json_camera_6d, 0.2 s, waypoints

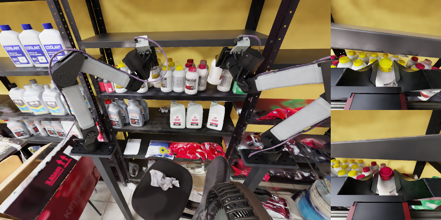R 291 -277 732, -12 -82 56, 99 -6 13, 47. L -82 -294 770, 6 -83 56, 98 -5 -17, 48. Camera 443, -3 -81 -59
{"right": {"position": [0.291, -0.277, 0.732], "rotation": [0.073, -0.572, -0.817, 0.990, -0.057, 0.128], "gripper": 0.047}, "left": {"position": [-0.082, -0.294, 0.770], "rotation": [-0.167, -0.561, -0.811, 0.984, -0.049, -0.169], "gripper": 0.048}}

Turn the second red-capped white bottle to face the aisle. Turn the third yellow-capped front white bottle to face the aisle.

{"right": {"position": [0.292, -0.269, 0.745], "rotation": [0.036, -0.600, -0.799, 0.993, 0.113, -0.040], "gripper": 0.033}, "left": {"position": [-0.079, -0.284, 0.783], "rotation": [-0.194, -0.571, -0.798, 0.957, 0.070, -0.282], "gripper": 0.033}}
